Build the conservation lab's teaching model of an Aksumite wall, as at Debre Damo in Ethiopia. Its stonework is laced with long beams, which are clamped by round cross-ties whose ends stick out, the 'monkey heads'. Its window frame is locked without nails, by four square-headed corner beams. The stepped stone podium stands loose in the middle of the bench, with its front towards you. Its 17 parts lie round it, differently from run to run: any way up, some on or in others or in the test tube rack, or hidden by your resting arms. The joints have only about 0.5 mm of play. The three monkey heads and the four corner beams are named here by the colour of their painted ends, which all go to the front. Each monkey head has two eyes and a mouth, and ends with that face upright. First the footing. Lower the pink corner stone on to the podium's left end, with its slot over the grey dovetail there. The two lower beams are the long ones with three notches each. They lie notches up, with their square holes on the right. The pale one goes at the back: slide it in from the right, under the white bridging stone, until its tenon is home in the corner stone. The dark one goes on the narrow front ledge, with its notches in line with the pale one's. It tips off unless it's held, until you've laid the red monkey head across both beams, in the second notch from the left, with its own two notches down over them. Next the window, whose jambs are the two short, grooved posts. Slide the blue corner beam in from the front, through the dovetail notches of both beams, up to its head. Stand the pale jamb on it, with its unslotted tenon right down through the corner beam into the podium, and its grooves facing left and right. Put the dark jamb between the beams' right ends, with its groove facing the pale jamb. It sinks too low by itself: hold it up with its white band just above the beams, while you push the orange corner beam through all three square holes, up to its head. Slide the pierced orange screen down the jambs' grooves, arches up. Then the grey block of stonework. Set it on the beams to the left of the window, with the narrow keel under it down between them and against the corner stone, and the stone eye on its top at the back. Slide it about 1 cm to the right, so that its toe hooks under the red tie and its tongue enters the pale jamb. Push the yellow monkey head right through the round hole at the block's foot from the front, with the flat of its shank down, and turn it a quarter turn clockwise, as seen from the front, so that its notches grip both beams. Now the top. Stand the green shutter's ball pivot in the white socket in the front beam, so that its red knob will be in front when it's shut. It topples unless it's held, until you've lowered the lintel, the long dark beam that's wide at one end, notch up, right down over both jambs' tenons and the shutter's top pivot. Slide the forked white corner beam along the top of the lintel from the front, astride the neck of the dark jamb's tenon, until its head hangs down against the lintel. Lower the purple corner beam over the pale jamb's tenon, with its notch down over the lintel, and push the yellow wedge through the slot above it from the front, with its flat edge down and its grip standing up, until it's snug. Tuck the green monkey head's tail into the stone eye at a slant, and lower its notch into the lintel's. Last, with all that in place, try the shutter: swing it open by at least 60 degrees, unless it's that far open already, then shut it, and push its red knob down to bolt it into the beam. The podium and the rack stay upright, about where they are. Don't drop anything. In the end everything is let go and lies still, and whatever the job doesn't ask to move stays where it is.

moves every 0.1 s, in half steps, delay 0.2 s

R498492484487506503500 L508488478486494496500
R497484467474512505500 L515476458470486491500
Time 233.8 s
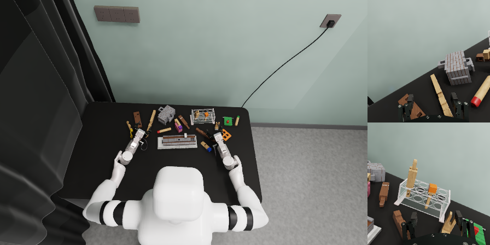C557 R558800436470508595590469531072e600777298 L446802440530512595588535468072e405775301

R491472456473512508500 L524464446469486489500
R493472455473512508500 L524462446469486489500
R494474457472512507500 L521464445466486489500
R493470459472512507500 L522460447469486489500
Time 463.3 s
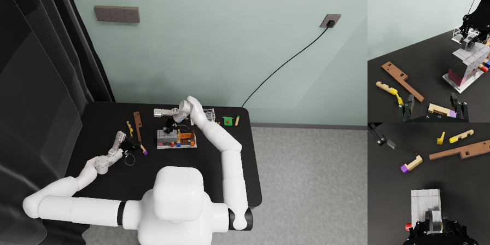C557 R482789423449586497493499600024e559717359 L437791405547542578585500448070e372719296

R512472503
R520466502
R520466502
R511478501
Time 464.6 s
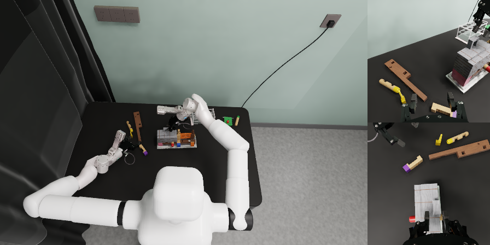C557 R487781422447585500498498600027e569713358 L434792408543544579588500453050e372719297

R534486481503512508500 L476500537497486502500
R545486480506518511500 L463504550497480502500
R558486477504520512500 L459500561498478504500
R560494473504522512500 L459504561495476504500
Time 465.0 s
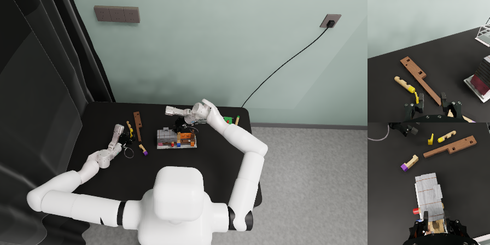C557 R496776419443581511511494599029e588712354 L427793417531547583594501465033e373720303

R561498475506524513500 L460502562494474502500
R554502475504520512500 L468500550494478502500
R555506477506522511500 L470502549494476502500
R563508476507526512500 L466504550493472501500
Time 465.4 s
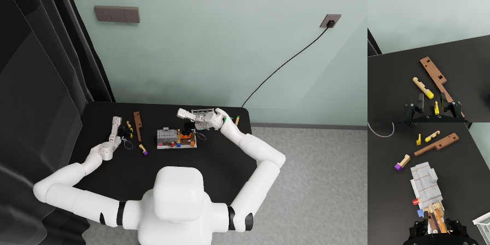C557 R508775415439575524528492596029e606716343 L418795429515551585598502482033e376721312

R552510479503520510500e553534441 L475502540494480499500
R552510479504520512500e547532437 L482504535492480499500
R560510479507524515500 L477510536489474499500
R554512481503520510500 L486506531492482499500e518514532
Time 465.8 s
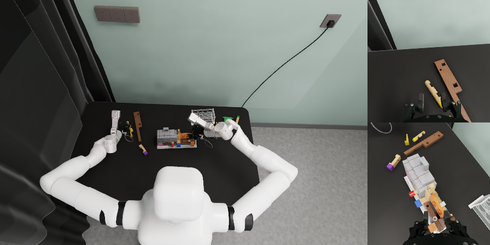C557 R521775411438568539545490589029e619721330 L411797438498557582600501502033e379723320

R552512479503520510500 L490510523490482497500e518516529
R560508479507524512500 L488522517485476494500
R554514481505522509500 L497516515489482496500
R551516480503520510500 L503516510488484497500
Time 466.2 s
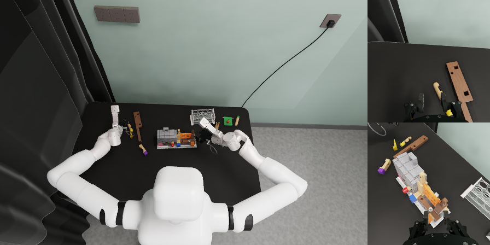C557 R531777408439561551558491581029e626724318 L408799443488563577599500516033e383725326

R560518479506524513500 L505526503481480495500
R556522481503522510500 L508520507485484494500
R551532480503520510500 L514520502485486494500
R556536484504524512500 L517528492479484493500
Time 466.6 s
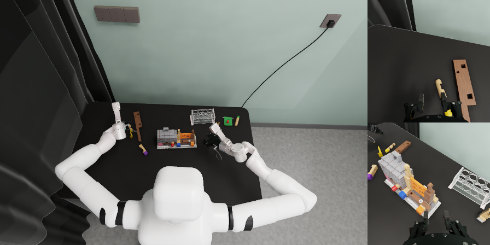C557 R542778406444553563571493570029e631724305 L409803444480571567596499529033e388726333

R552540482502522509500 L521524494482488494500
R546542484503520510500 L521522491484488492500
R546544487503518510500 L523524487484488492500
R546548487501518507500 L524522489485492494500
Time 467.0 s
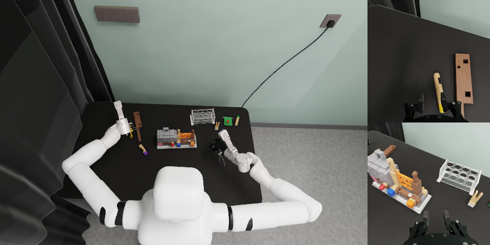C557 R552783404450546574582496558029e632723298 L412807443478580555592499539033e393727339

R537536492502514506500 L518518491488494494500
R517522492500506503500 L517516489489494496500e516522508
R506512495 L517516489489494496500e515526506
R502504499 L519518488489496496500
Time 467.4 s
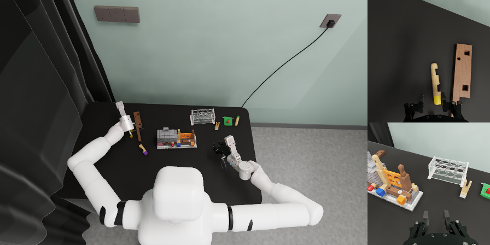C557 R560790402456541579587500549029e633723295 L416811441478586545589499545033e397729342

L515514490492498496500
L514510492492498496500
L511510491492498496500
L509508493495498497500e507522499
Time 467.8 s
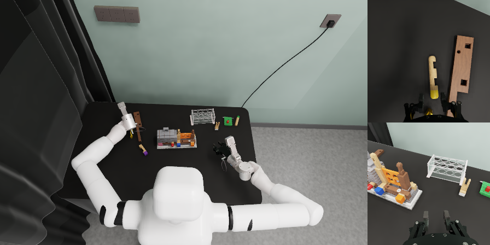C557 R560791402456542580588500548029e633723295 L419814438480590538588500547033e399732344

L509508493495496497500e509526498
L509510493495498497500
L506506498
hold
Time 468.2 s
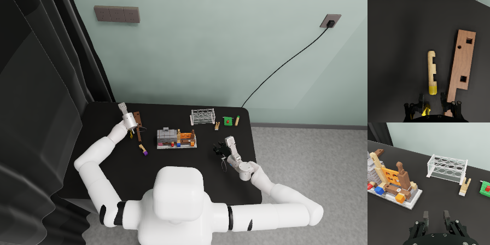C557 R560791402456542579588500548029e633723295 L421815437481592534587500549033e401735344

hold
hold
L500514503
L498524507
L494524505
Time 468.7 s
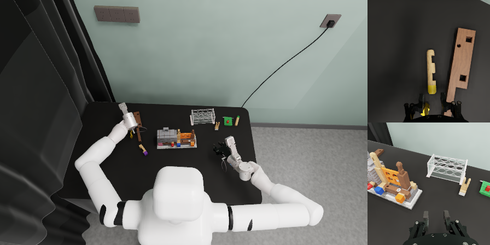C557 R560791402456542579588500548029e633723295 L421816437481592534587500549033e401735344

L492520503
L495518504e510522500
L497518505e512524499
L500514500
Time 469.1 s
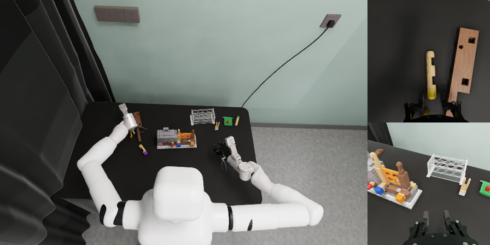C557 R560791402456542579588500548029e633723295 L420820439481592534587500549033e403737345

L498510501
L497512505
L497514505
L497510502500500500467
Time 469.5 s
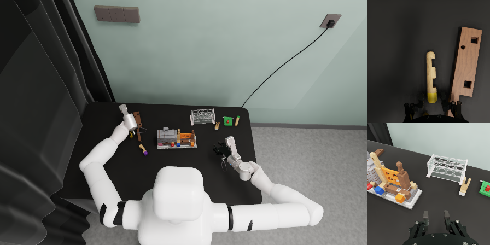C557 R560791402456542579588500548029e633723295 L420822439481592534587500549033e405740345

L497504500500500500467
L499502498498500501479
L499502498498500501484
L499502498500500500484
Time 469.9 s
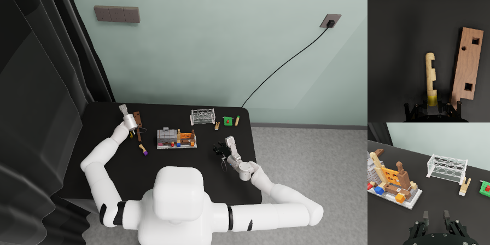C557 R560791402456542579588500548029e633723295 L420824440482592534587500549017e405740345

L499502498500500500484
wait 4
L492482496
L484464492
L479442486503502500490
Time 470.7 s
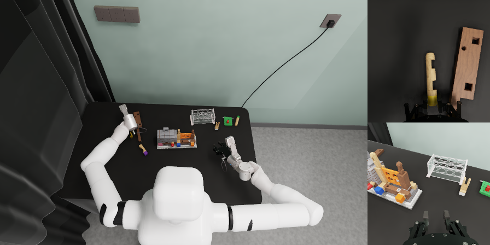C557 R560791402456542579588500548029e633723295 L420823439481592533587500549017e405740345

L482430481
L485420458506506501490
L485412443508508501490e429480436
L500414432510510503490e433480431
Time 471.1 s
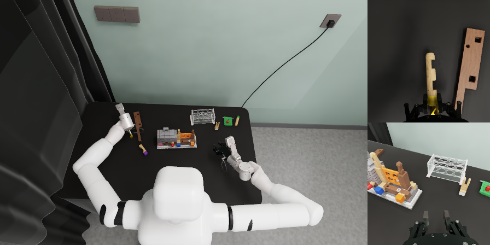C557 R560791402456542579588500548029e633723295 L416814434481592533588501548017e397736340

L517424425510510503490
L540448435508510501490
L550466450506510501490
L557478455504510499490
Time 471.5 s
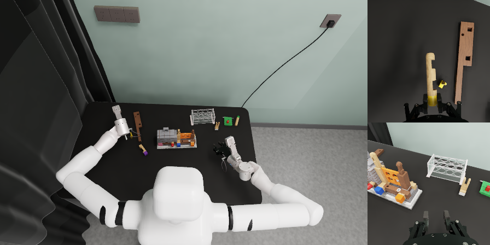C557 R560791402456542579588500548029e633723295 L418798419481589541591500542017e385732328

L556480458506508501490
L558484457506508501490
L559484456506510501490
L555486454504510502490e497486500
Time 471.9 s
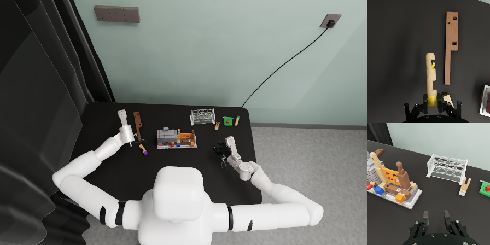C557 R560791402456542579588500548029e633723295 L430794410484588544593499536017e383731325

L554486452504510502490e497480502
L554480455506510501490
L552482454504512499490
L552484454504512499490
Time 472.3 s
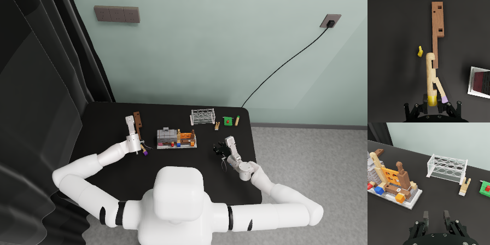C557 R560791402456542579588500548029e633723295 L441793399486587547595499530017e383728326

L552488454506512501490
L558492457506512501490
L560494460503512500490
L561496462503512500490
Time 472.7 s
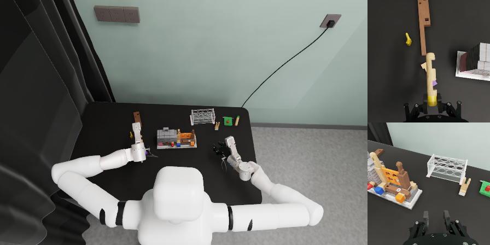C557 R560791402456542579588500548029e633723295 L451792389490586550597498523017e385723330

L563508473502512499490
L566522484502512499490
L565528492502510499490
L560538501497508500490
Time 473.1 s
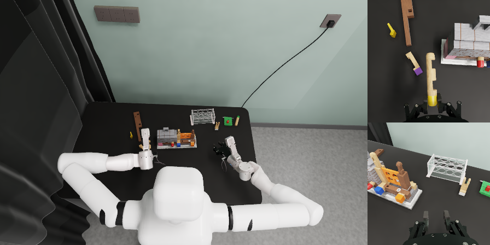C557 R560791402456542579588500548029e633723295 L464794384494586551599498515017e391719338

L557544514498506501490e557502549
L550542519500504500490e556500545
L531524514
L524518514
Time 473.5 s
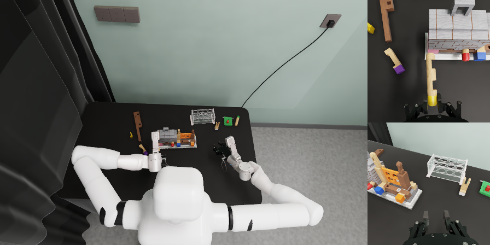C557 R560791402456542579588500548029e633723295 L474802384496586550599498511017e400721346

L527522512499502498490
L527522512e529496518
L520516510e525492516
L516508510503502500490
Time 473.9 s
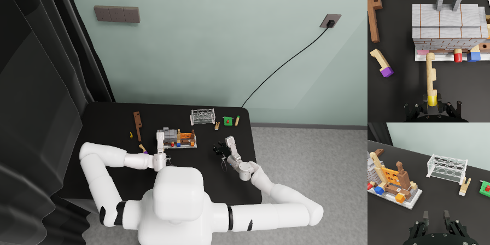C557 R560791402456542579588500548029e633723295 L480808386498587549599497510017e407723351

L513506510
L512508509
L513508507
L513508507500502500490
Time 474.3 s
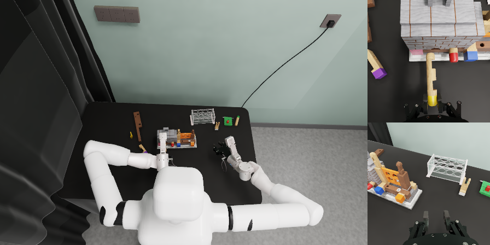C557 R560791402456542579588500548029e633723295 L482809387498587550600497509017e410723353

L513506507
L507502505e509492505
L504500502e505490503
L502494506
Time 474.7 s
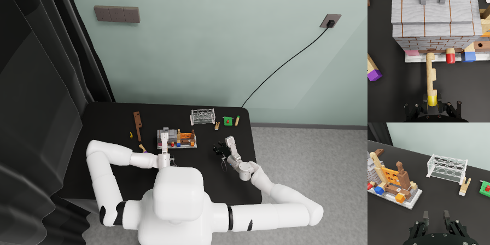C557 R560791402456542579588500548029e633723295 L484812388498587549600497508018e412723354

L502494506
L502494506
L502494506
L501496504
hold
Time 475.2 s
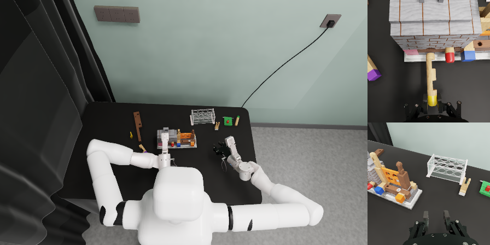C557 R560791402456542579588500548029e633723295 L484811388498587550600498508018e413723354

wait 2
L500500503500502500509
L501500504
L499500508
L499500511
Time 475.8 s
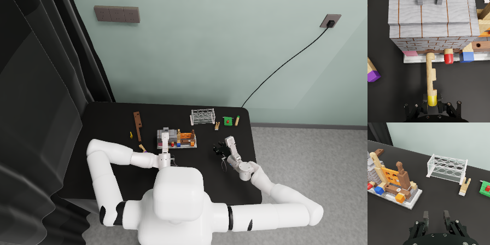C557 R560791402456542579588500548029e633723295 L485811389499587550600497507018e413722354

L498500514
L499500511
L499500511
L500500513
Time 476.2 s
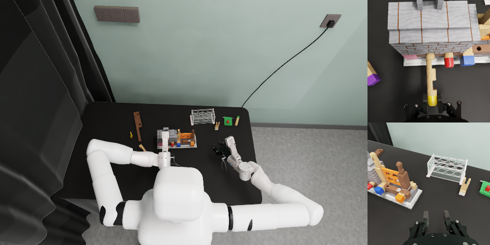C557 R560791402456542579588500548029e633723295 L485811391499587550600497507018e413722354

L500498510
hold
hold
hold
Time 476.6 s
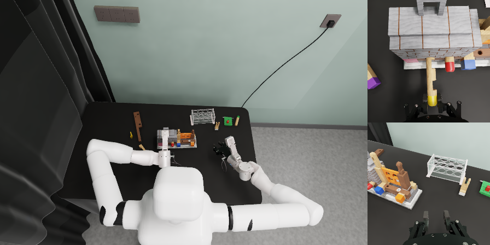C557 R560791402456542579588500548029e633723295 L484811392498587550600498507018e413722354

L498500504
L497500510
L497500512
L497498512
L497498512
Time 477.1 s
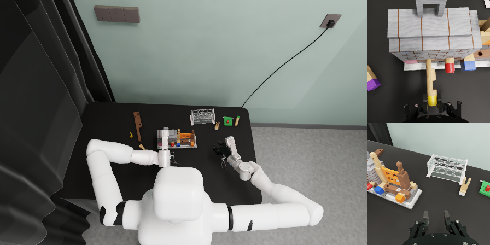C557 R560791402456542579588500548029e633723295 L484811393499587550600498507018e412722354

L496500514
L496500511
L497500510
L497500512
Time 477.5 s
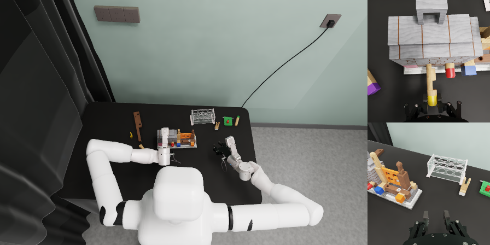C557 R560791402456542579588500548029e633723295 L484811396499587550600497507018e412722354

L497500512e495512497
L497500510e495514497
L498502507
L498502507
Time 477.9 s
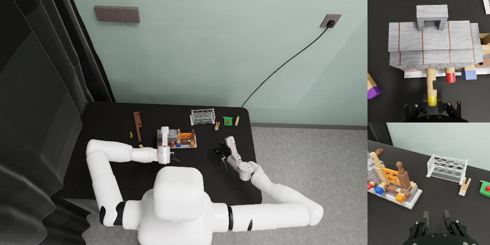C557 R560791402456542579588500548029e633723295 L484811398499587550600497507018e412722354

L497502510
L499502508
L498502507
L499502506
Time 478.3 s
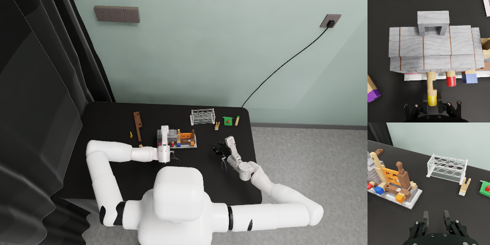C557 R560791402456542579588500548029e633723295 L483811400499587550600497507018e412723354

L499502506
L500502503e499512498
Le498512497
L499504498
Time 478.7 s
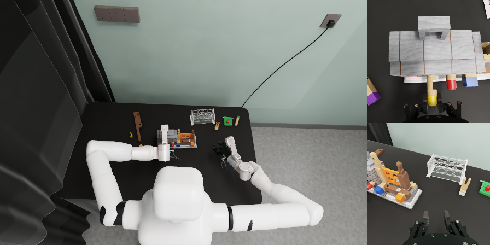C557 R560791402456542579588500548029e633723295 L483810401499587550600497507018e412723354

hold
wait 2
L500502503
L499502508
L499502511498500501500
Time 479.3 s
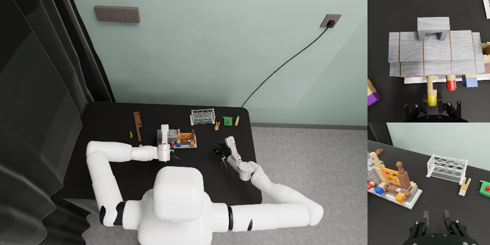C557 R560791402456542579588500548029e633723295 L483811401499587550600497507018e412724353

L498500514
L498498514
L498498514
L500498516
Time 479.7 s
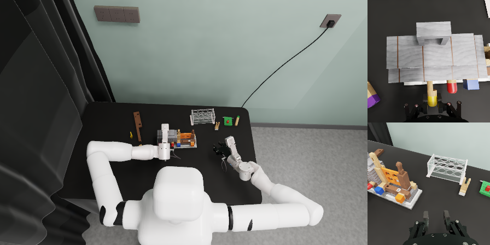C557 R560791402456542579588500548029e633723295 L483811403499587549600498506018e412724353

L498496517
L498496517e499512498
L498496517e499514498
L500500513
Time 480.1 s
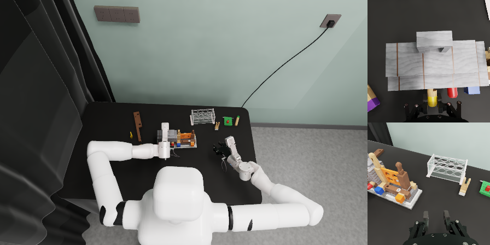C557 R560791402456542579588500548029e633723295 L483811405498587549600498506018e412724354

L500500513
L500500510
hold
hold
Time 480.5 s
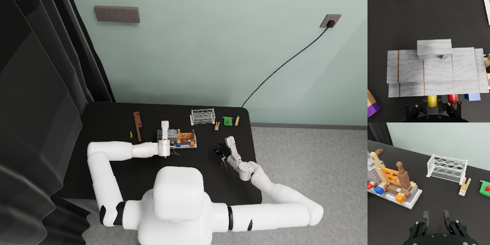C557 R560791402456542579588500548029e633723295 L483811407498587549600498507018e412726353

hold
L500500500498500501514
L500500500498500501509
L500498500500500500505
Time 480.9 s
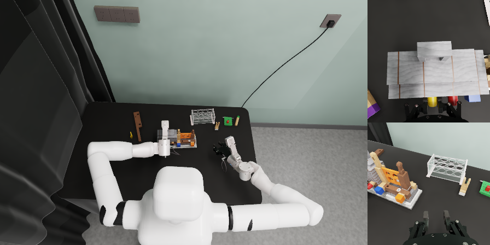C557 R560791402456542579588500548029e633723295 L483811408498587549600498507020e412726353

hold
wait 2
L502500499509500493500
L503500498522498485500
L497506490524496481500
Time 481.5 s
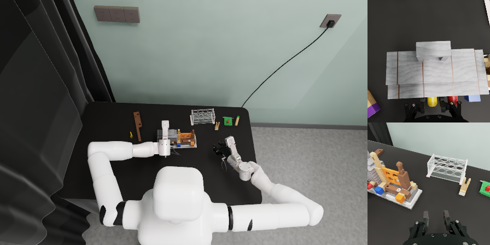C557 R560791402456542579588500548029e633723295 L484810409500585552600496507027e411727353

L497508487521496478500
L494506489521496478500
L494506489522496480500
L496508488522494480500
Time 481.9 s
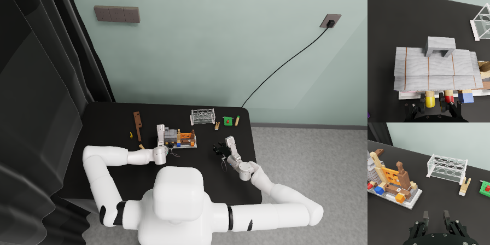C557 R560791402456542579588500548029e633723295 L484809409511573567598479507027e406730349

L497510490521492478500
L497512490521492478500
L495510491521492478500
L495512491520490480500
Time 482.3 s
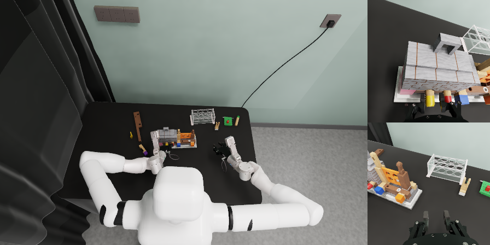C557 R560791402456542579588500548029e633723295 L484809408517559579593464507027e403735345

L495512494520488480500
L499512496520488480500
L501512494520488480500
L501512494520488480500e511566466
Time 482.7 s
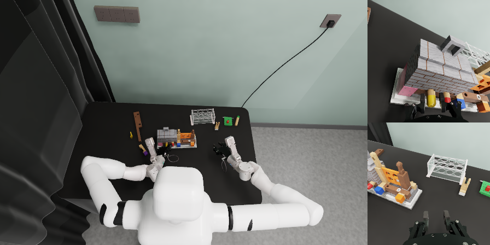C557 R560791402456542579588500548029e633723295 L483809408518540590585447507027e403745341

L501512494518488478500e511574456
L496514495515484478500
L499510498517482479500
L503508498510490487495e517542474
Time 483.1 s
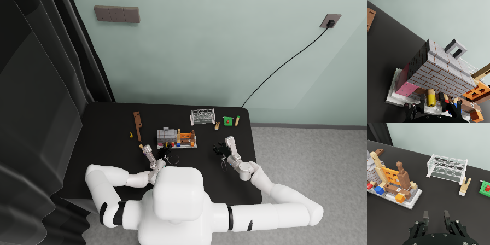C557 R560791402456542579588500548029e633723295 L483809408516525595576435505027e405754336

L503508498502498496495e503524478
L496506498497498500492
L496504501498500501492
L500502500500500500492
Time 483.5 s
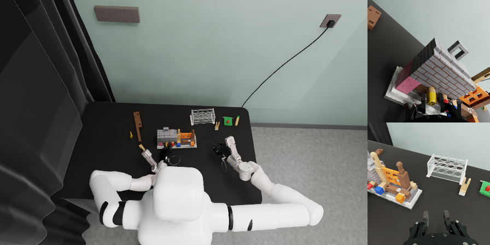C557 R560791402456542579588500548029e633723295 L484810408511519598570429506022e408761333

L500502500500500500492
L499502498500500500495
L500502500500500500495
L500502500500500500506
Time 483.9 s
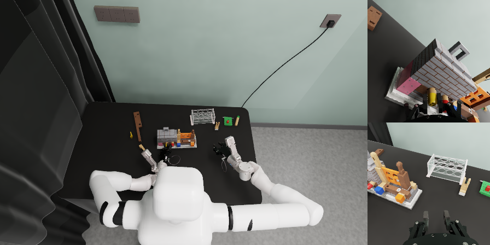C557 R560791402456542579588500548029e633723295 L484810408512519598570429505018e408761333

hold
hold
hold
L500500500499500511500
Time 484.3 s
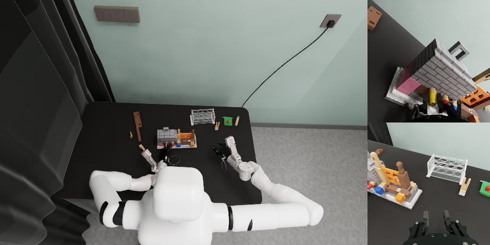C557 R560791402456542579588500548029e633723295 L484810408512519598570429505018e408761333

L500502500498500520500
L501502502499500524500e500512487
L501502502499500524500e497520477
L497502500497500528500
L497502500496500531500
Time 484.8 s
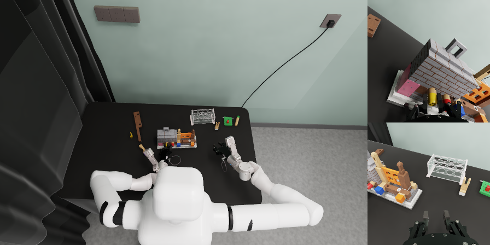C557 R560791402456542579588500548029e633723295 L484810408509521597579439506018e409762333

L498500501498500532500e506508495
L500500500497500535500e507514489
L499502498496500534500
L500502500498500532500
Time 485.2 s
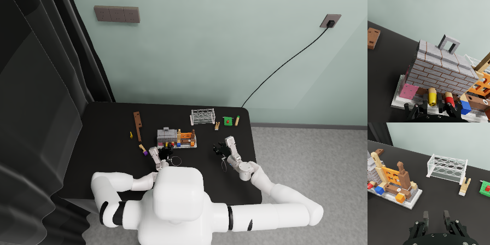C557 R560791402456542579588500548029e633723295 L483810408503524597592462506018e410764331

L500500500498500532500e511516491
L500500500496500534500e511522481
L499502498498498532500
L500502500498500532500
